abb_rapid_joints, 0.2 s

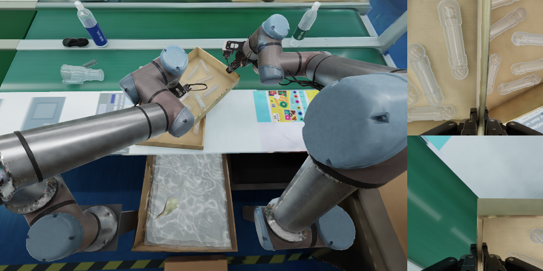R joints 91 -67 104 -145 -72 -42, 649 -159 126, 30 31 -90, -72 69 0, 9. L joints 40 -75 109 -121 -65 -97, 527 146 128, 30 32 -90, -73 68 0, 9. Camera 69 -8 777, 36 -3 -93, -3 -100 2
T_ROB_R: MoveAbsJ [91.1,-67.2,104.2,-145.1,-72.4,-42.1], vmax, fine, tool0;
T_ROB_R: g_MoveTo 8.6;
T_ROB_L: MoveAbsJ [40.4,-75.0,108.9,-120.9,-64.9,-96.6], vmax, fine, tool0;
T_ROB_L: g_MoveTo 9.0;

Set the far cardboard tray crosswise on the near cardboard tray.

T_ROB_R: MoveAbsJ [92.0,-66.7,103.3,-144.0,-71.7,-44.3], vmax, fine, tool0;
T_ROB_R: g_MoveTo 0.0;
T_ROB_L: MoveAbsJ [39.2,-76.7,110.9,-119.2,-65.2,-101.4], vmax, fine, tool0;
T_ROB_L: g_MoveTo 0.0;
